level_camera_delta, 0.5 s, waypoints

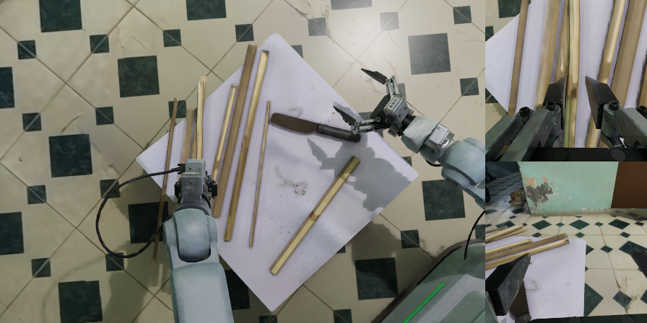R 231 1266 211, -77 28 58, 60 -1 80, 101. L -100 1357 30, -2 91 42, 100 2 1, 21. Camera 1407, 0 100 4, 100 0 0

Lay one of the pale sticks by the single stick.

L493508512491506498499
